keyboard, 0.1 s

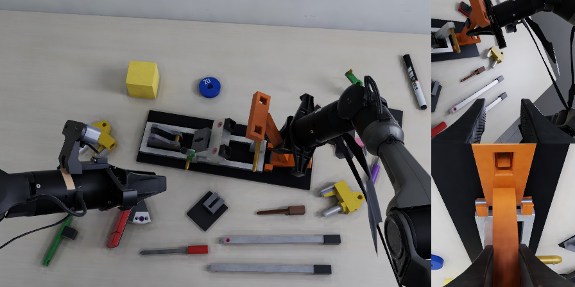R 131 864 383, -49 87 9, -19 0 -98, 20. L -95 654 230, 83 49 26, 55 -72 -43, 31. Camera 951, 0 91 41, 100 0 0

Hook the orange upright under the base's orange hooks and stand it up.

R> d3 f1 s1 j2 x20
